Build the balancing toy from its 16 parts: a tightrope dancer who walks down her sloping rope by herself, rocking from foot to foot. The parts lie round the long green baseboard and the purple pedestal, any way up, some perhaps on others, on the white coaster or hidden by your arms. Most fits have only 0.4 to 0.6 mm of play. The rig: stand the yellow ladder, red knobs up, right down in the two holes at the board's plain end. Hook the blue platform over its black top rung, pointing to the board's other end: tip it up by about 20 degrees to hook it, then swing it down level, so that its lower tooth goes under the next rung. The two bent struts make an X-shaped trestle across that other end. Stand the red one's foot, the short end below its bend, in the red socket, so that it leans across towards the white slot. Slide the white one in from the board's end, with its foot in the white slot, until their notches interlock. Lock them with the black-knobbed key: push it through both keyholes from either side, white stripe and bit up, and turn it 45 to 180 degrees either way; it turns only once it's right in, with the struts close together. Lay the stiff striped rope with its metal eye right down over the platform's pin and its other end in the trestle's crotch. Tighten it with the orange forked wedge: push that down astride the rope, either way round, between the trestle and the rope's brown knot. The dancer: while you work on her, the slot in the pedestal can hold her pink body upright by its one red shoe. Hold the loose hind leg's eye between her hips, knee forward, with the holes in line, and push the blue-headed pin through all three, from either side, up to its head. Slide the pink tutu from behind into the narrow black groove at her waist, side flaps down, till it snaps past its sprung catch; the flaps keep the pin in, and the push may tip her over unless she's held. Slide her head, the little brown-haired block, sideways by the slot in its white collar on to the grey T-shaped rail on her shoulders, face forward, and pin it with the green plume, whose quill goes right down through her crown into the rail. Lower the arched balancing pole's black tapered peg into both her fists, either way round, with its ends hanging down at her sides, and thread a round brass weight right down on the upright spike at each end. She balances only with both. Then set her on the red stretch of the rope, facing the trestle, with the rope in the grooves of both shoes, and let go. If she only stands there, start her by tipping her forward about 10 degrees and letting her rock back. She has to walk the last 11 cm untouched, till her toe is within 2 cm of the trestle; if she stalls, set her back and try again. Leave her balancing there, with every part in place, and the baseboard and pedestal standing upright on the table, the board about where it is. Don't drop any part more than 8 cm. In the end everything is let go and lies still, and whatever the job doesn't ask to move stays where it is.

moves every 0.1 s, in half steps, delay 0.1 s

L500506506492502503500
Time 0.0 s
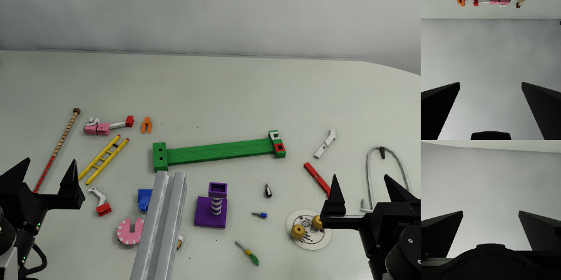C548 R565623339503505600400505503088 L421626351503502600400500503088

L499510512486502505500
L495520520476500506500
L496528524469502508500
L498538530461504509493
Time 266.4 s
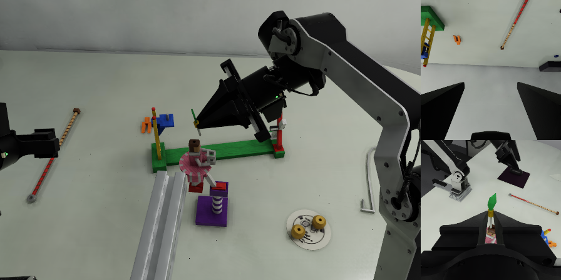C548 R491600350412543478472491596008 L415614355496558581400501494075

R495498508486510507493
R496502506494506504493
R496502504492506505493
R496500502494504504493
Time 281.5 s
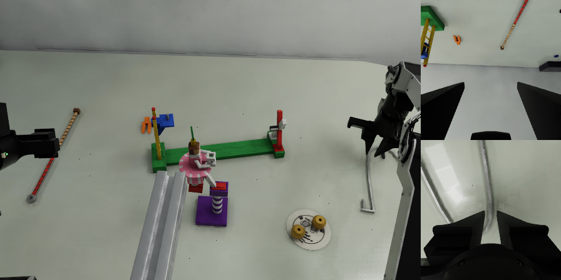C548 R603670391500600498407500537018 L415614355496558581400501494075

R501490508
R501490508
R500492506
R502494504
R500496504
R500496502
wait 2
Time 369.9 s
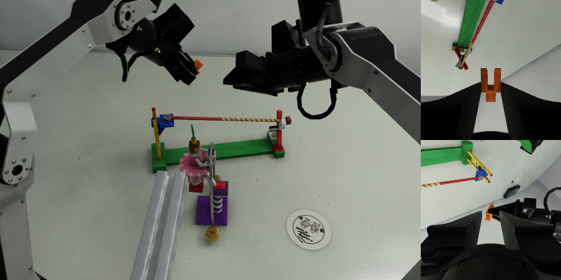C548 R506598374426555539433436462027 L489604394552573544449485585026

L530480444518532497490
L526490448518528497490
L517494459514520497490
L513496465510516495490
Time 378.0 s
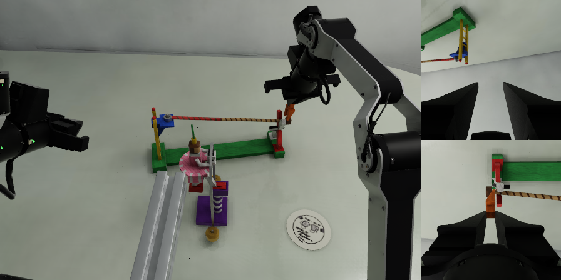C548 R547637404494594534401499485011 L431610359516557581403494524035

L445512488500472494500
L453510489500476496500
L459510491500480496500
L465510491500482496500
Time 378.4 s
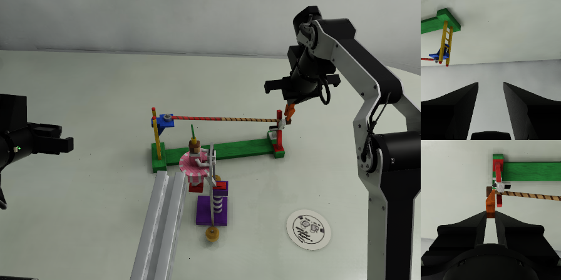C548 R547637404494594534401499485011 L422612357506557582400498509035

L469508492500484496500
L477506494500488498500
L481506493500490498500
L481506493500490498500
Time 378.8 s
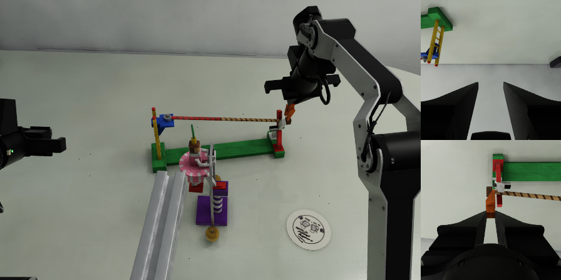C548 R547637404494594534401499485011 L418613356501557582400500501035

L479506493500490498500
L479506493500490498500
L482506495498490498500
L488504497498492500500
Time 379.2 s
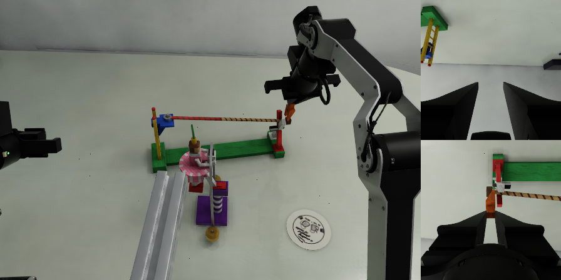C548 R547637404494594534401499485011 L416614355498558582400501496035

L494502498
hold
hold
hold
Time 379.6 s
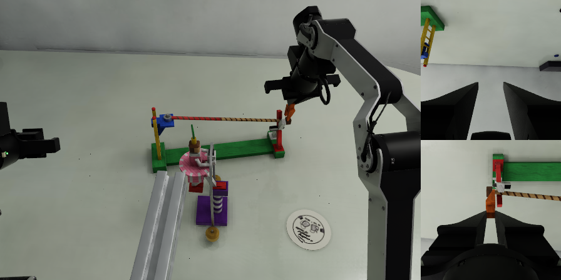C548 R547637404494594534401499485011 L415614355495558581400501494035

hold
R498504498
R496506498
R496504498
R496500500
R496502502
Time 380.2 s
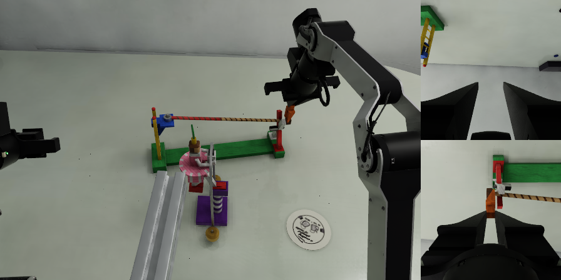C548 R547638404495594533401500485011 L415614355495558581400501494035

R496504502
R496504502
R496504500
R496504500
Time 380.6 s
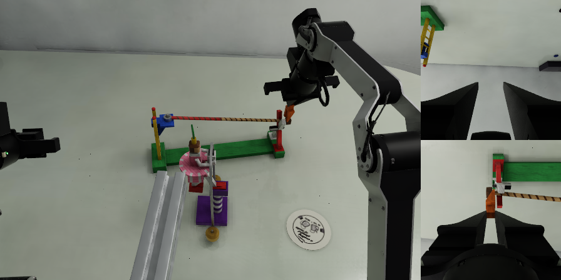C548 R546638404494594534401500485011 L415614355495558581400501494035

R498504496
R498504494
R498504494
R498500498
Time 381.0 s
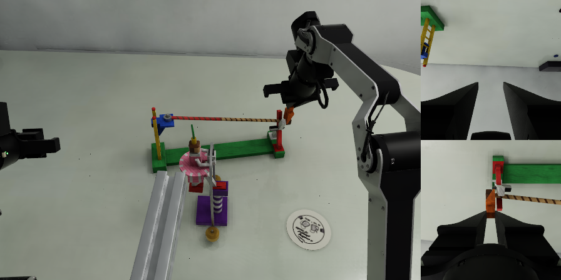C548 R546640404495594534401500485011 L415614355495558581400501494035

hold
R498502502
R496504504
R496504502
R496504498
R496508498
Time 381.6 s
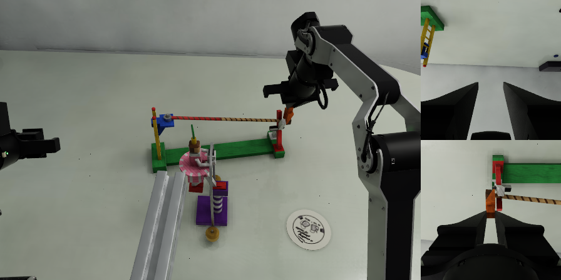C548 R546640404494594534401500485011 L415614355495558581400501494035

R496514498
R498512498
R498512496
R500514496
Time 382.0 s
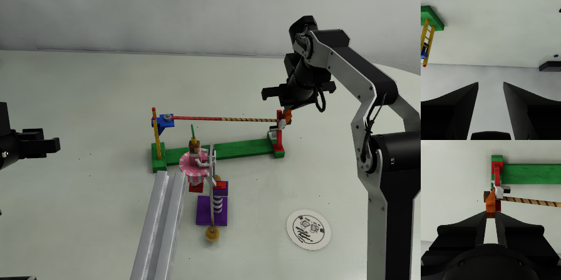C548 R546642404494594534401500484011 L415614355495558581400501494035

R500512496
R500512494
R501514492496500500490
R501514492
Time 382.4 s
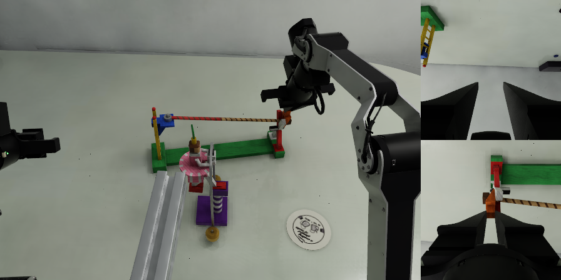C548 R545643404494593535401500484011 L415614355495558581400501494035

R501518492494502498490
R501522490492500499490
R501522490492500499490
R501526488490502499490
R501532484488502499490
R503532484488500499490
R503530486490500499490
R503530486490502499490
R501530484488500499490
R503530484488500499490
R503530484488500499490
R501528486490500499490
R501528486490500499490
R501528486490500499490
R502512494496500500514
R500494502502500500512
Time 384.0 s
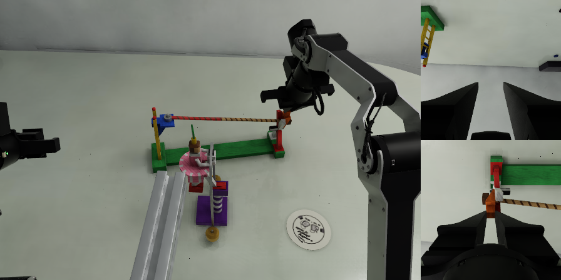C548 R545644404494594535401500484013 L415614355495558581400501494035

R500496502502500500509
R498486506
R498486504
R498486504
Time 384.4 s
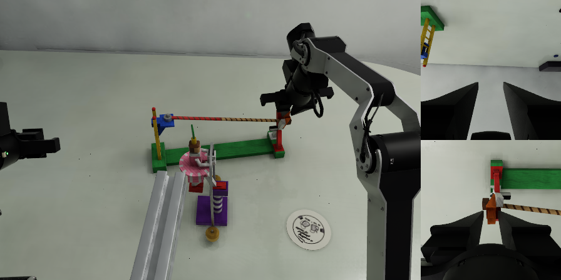C548 R545646403495594533401500484022 L415614355495558581400501494035

R498486504
R500486504
R500488504
R498492504
R498496502
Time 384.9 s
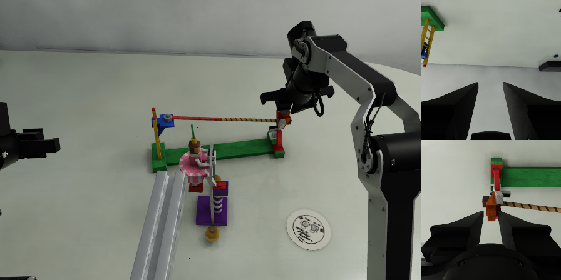C548 R545644404494594534401500484022 L415614355495558581400501494035

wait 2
R502488498 L512500497504502500500
R504480494 L526500496
R507468487502502502500 L542500495506504500500
R511462481504504502500 L554498496508506499500
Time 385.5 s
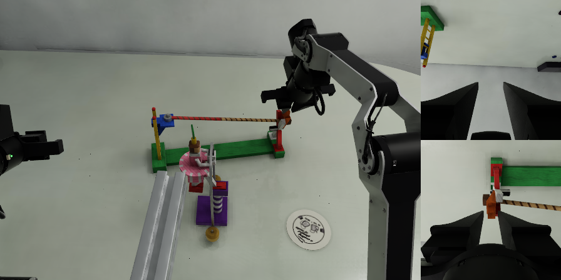C548 R545641403494593535401500484022 L417614354493557582400501491035

R516458469508506501500 L568498491510510499500
R521458456510506499500 L578498490512512499500
R530460444514508499500 L583500490510514499500
R534460437516510501500 L585502488508514501500
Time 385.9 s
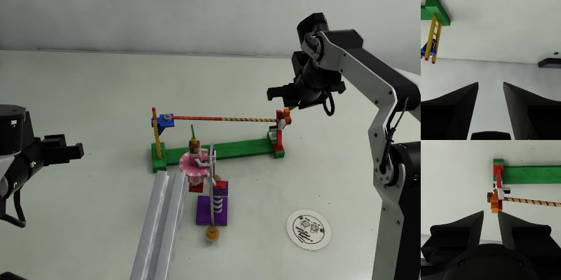C548 R549634397496591542401501488022 L427614353492551586401502490035

R528472448510510501500 L568502491506514502500
R528474448512510499500 L570506491504514502500
R532474442516510499500 L566504491506508500500
R531478436514510499500 L572506491506512502500
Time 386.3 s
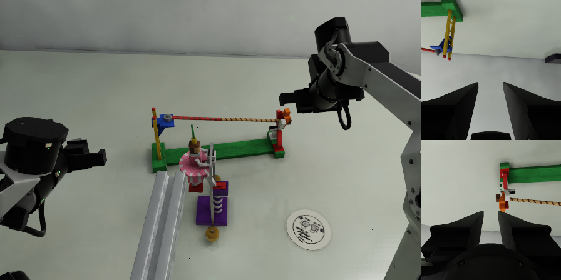C548 R554629387499587550400502494022 L436614351494546589400503492035

R533470435516510501500 L576506490506510504500
R535470435518512501500 L579504488508508503500
R539470431518512501500 L585504486508510503500
R537470429518512501500 L589502483508512501500
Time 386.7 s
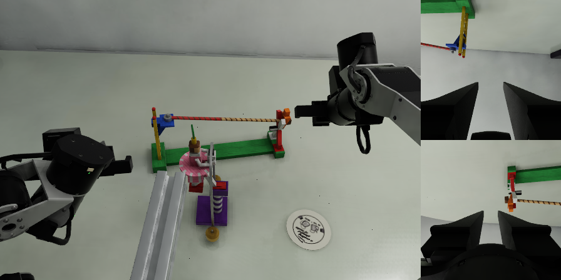C548 R560624375503581559400503501022 L448614349495540592400504493035

R537470429518512501500 L591502483508510503500
R537470431520512501500 L591502481510508503500
R527480454514508499500 L565506487506508506500
R527480454512510499500 L565508487506508506500
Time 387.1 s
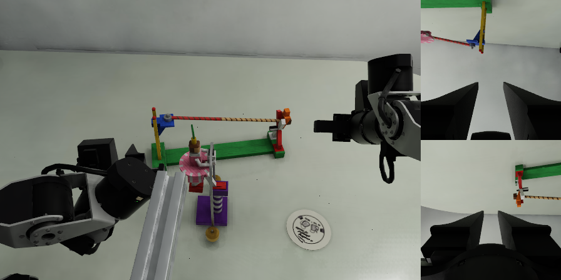C548 R566619364507573568400502508022 L461614347498534594400503496035

R530480444514510501500 L571502485510504501500
R535476433516512501500 L587502482510506501500
R525482454512508499500 L563506487504506504500
R521486456512506499500 L563508487506506504500
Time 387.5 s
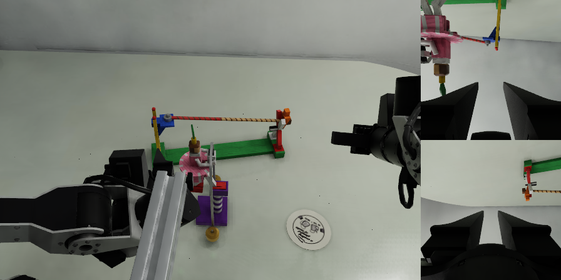C548 R572614355513566574401502515022 L472613344499528596400504498035

R522488450512506501500 L567506489510504501500
R522486450512508501500 L571508487508504501500
R521486454512508499500 L562514493506504504500
R515490461510506499500 L552512500506504504500
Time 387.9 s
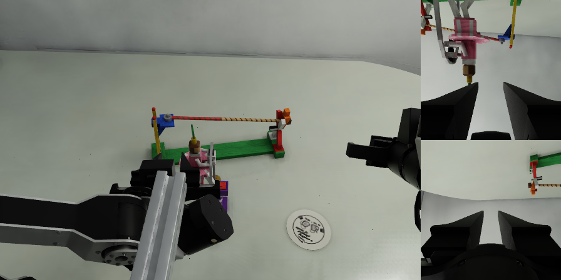C548 R576612347516560578402501520022 L483613343501521598400505500035

R514494467506504502500 L540512503
R509498479504502502500 L526508502
R505502490 L519508509
R500506494 L513506513502500502500
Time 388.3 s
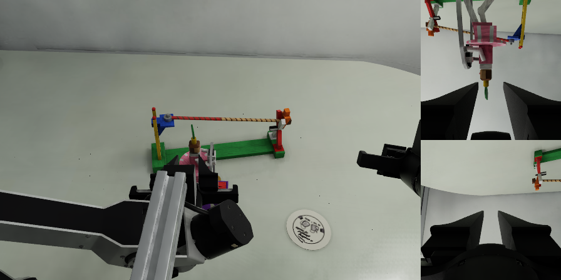C548 R578610343518557580403500522022 L489615343502520598400504501035

R498506498 L509508515
R498506498 L503510514
R498506498 L501508516
R498506498 L501506518
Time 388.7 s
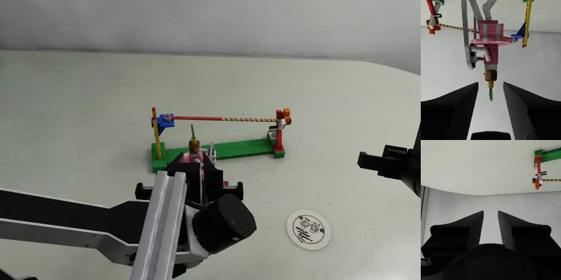C548 R578611342518557580402500522022 L490614345502518598400504501035

L499506520
L499506514
L499506508
L500506504
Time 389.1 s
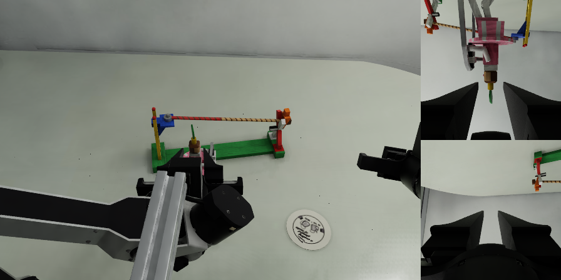C548 R578611342518558580402500522022 L490615347501518598400504500035

L502506502
L502504504
L502504504
L500504502
hold
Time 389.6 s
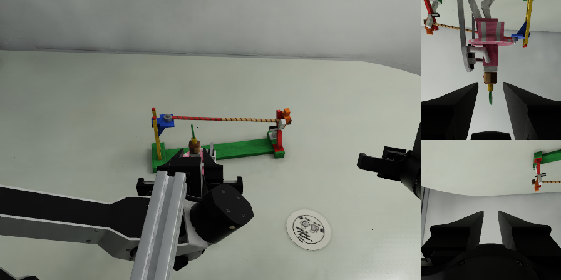C548 R578611342518558580402500522022 L490615348501518598400504500035

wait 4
L501502508
L501504516
L500506522
L497506520
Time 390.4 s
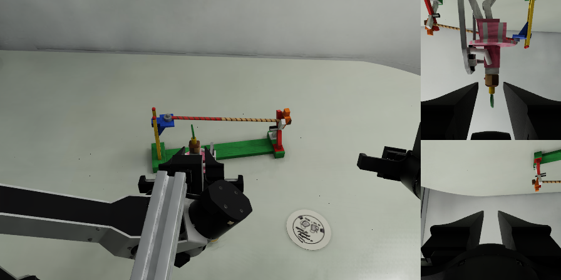C548 R578611342518558580402500522022 L490616350502518598400504501035

L497506518
L497504516
L497504516
L497504516
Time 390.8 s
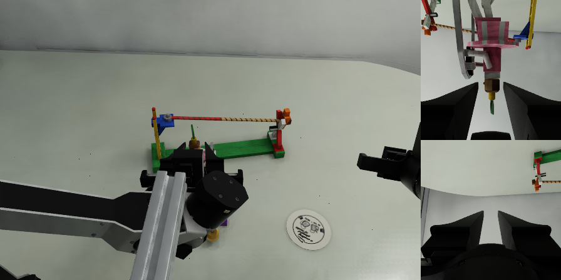C548 R578611342518558580402500522022 L490616353502518598400504501035

L499504514
L499502508500498500486
L498500502500500500486
L500500500500500500492
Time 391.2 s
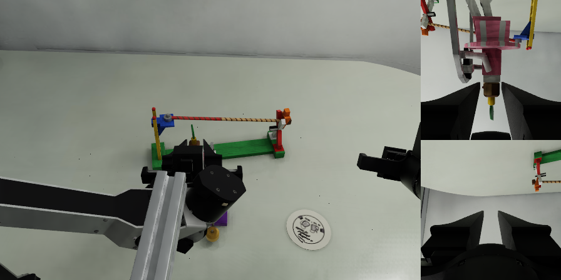C548 R578611342518558580402500522022 L490617355501519598400504501023

hold
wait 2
L500498500502500500494
L500498500502500500494
hold
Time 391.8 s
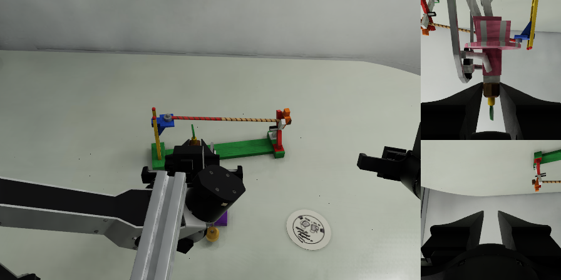C548 R578611342518558580402500522022 L490617355502518598400504501021

hold
hold
L500500500500500500479
hold
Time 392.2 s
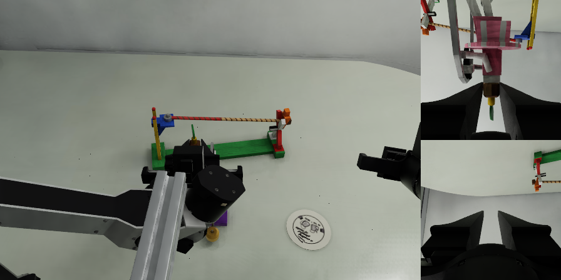C548 R578611342518558580402500522022 L490617355502518598400504501020

hold
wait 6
L502492500
L502482498
L504474498
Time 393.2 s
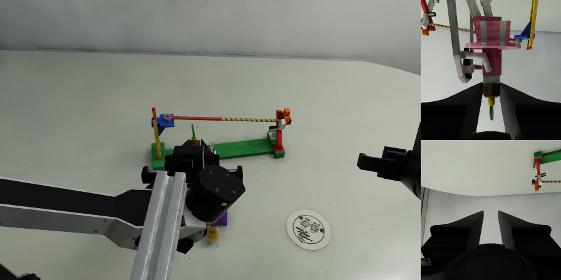C548 R578611342518558580402500522022 L490617355501519598400503501020

L506466500
L502454502504498494490
L498446502503498492490
L482444505504498494490
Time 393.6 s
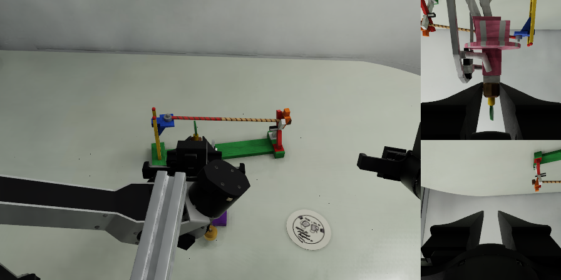C548 R578611342518558580402500522022 L491613355501520598400500501020

L469446510504498494490
L455448521502496494490
L446448530501494492490
L445440540504492494490
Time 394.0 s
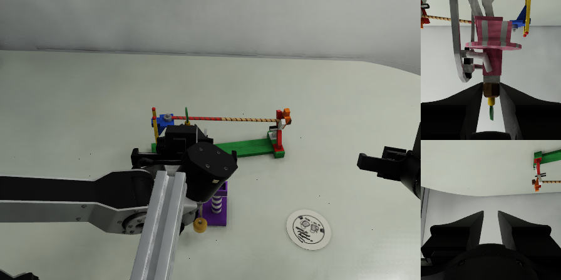C548 R578611342518558580402500522022 L485607358501520598400499501020

L447436548504490496490
L465420549504490494490
L483408547504490494490
L503400544506492494490
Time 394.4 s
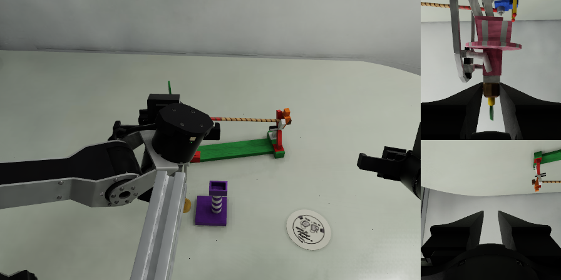C548 R578611342518558580402500522022 L479596366496520598400497497020

L515406543504494496490
L523418546504494496490
L528426550504494498490
L526442560502492500490
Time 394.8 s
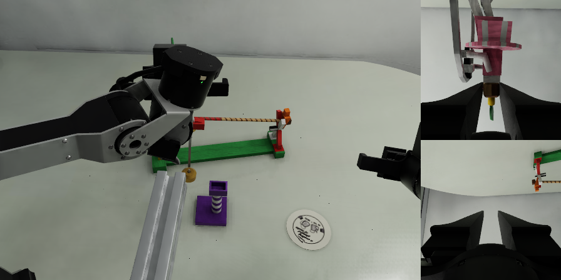C548 R578611342518558580402500522022 L483582374493519598400497493020

L523456569502490502490
L514470557502492500490
L510480561500492502490
L509482572500490502490
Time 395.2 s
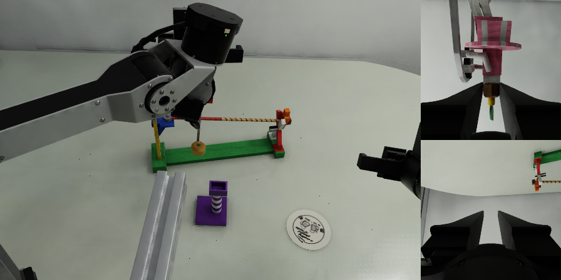C548 R578611342518558580402500522022 L487577384488520597401493489020

L506482558502492500490
L504496550504494500490
L505506548502494500490
L503520540502494498490
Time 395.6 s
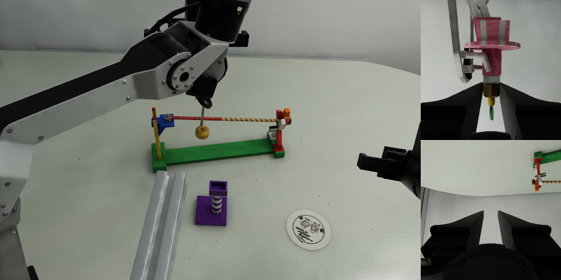C548 R578611342518558580402500522022 L489578395483519597402491485020

L502534530
L501546514
L498552504
L496550500
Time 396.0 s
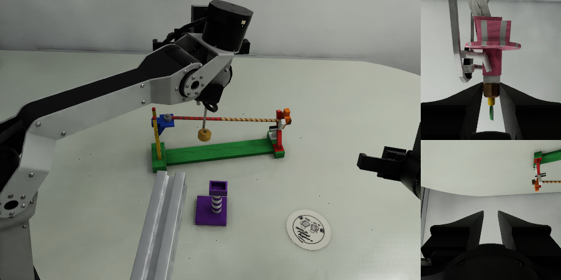C548 R578611342518558580402500522022 L490588398482520596402491483020

L494540498
L494522498
L496510498506498498490
L496502498506498496490
